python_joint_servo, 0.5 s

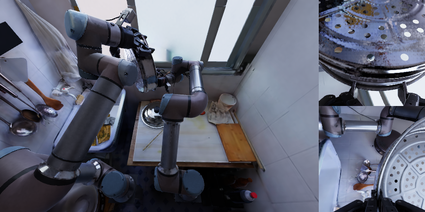R joints 85 -47 48 12 -37 -101, 549 62 394, -46 88 14, 5 -13 99, 6. L joints 66 -102 80 -129 -108 38, 506 2 689, 60 -66 -45, 80 44 41, 75. Camera -88 -40 945, 63 0 -77, -2 -100 -1
right.servo_j([1.476, -0.817, 0.845, 0.201, -0.649, -1.756])
right.gripper.move(0.006)
left.servo_j([1.144, -1.780, 1.391, -2.257, -1.884, 0.656])
left.gripper.move(0.075)

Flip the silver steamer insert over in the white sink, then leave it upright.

right.servo_j([1.476, -0.818, 0.843, 0.206, -0.649, -1.756])
right.gripper.move(0.000)
left.servo_j([1.160, -1.805, 1.368, -2.207, -1.898, 0.664])
left.gripper.move(0.088)
